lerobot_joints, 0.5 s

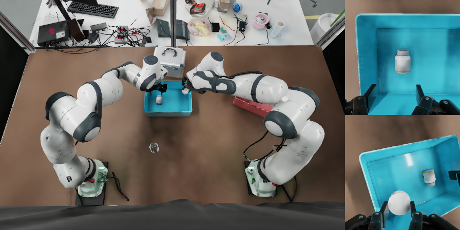R joints 36 18 3 -113 26 142 -146, 483 -68 201, -1 38 -93, 25 90 36, 38. L joints -55 21 15 -110 -6 130 -37, 473 128 165, 0 1 -100, 1 -100 -1, 66. Camera -143 13 1315, 37 1 -93, 0 -100 -1
{"right_j1.pos": 36.1, "right_j2.pos": 18.2, "right_j3.pos": 3.3, "right_j4.pos": -113.3, "right_j5.pos": 26.4, "right_j6.pos": 142.0, "right_j7.pos": -146.4, "right_grip.pos": 43, "left_j1.pos": -55.2, "left_j2.pos": 20.8, "left_j3.pos": 15.1, "left_j4.pos": -110.2, "left_j5.pos": -5.9, "left_j6.pos": 130.0, "left_j7.pos": -36.9, "left_grip.pos": 75}

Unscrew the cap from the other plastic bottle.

{"right_j1.pos": 36.1, "right_j2.pos": 18.2, "right_j3.pos": 3.3, "right_j4.pos": -113.3, "right_j5.pos": 26.4, "right_j6.pos": 142.0, "right_j7.pos": -146.4, "right_grip.pos": 0, "left_j1.pos": -58.4, "left_j2.pos": 7.5, "left_j3.pos": 14.9, "left_j4.pos": -124.9, "left_j5.pos": -1.7, "left_j6.pos": 132.2, "left_j7.pos": -41.8, "left_grip.pos": 75}
